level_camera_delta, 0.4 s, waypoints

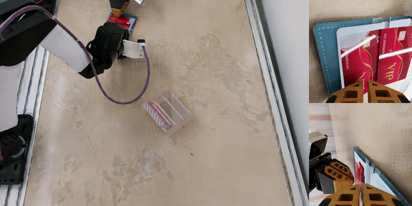R -96 715 614, 25 42 87, -11 91 -41, 0. L -128 727 716, -20 74 -65, -19 -67 -71, 0. Camera 753, 1 90 44, 100 -1 0

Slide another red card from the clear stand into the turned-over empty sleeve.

R500500500 L503490507501500499500
